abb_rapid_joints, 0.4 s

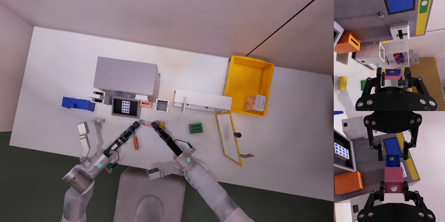R joints 81 32 -124 -81 5 -4 -51, 573 -6 161, 65 73 21, -2 -26 97, 33. L joints -14 10 7 -104 -105 30 31, 566 66 178, 79 -60 -12, -2 -22 98, 41. Camera 605 -44 812, 5 1 -100, 14 -99 0
T_ROB_R: MoveAbsJ [81.2,31.8,-124.1,-81.1,5.1,-3.8,-51.4], vmax, fine, tool0;
T_ROB_R: g_MoveTo 33.1;
T_ROB_L: MoveAbsJ [-14.3,10.3,7.3,-103.6,-105.1,29.7,31.2], vmax, fine, tool0;
T_ROB_L: g_MoveTo 41.3;

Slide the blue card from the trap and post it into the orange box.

T_ROB_R: g_MoveTo 23.1;
T_ROB_L: MoveAbsJ [-16.0,10.4,8.8,-101.4,-104.5,28.8,30.3], vmax, fine, tool0;
T_ROB_L: g_MoveTo 42.1;
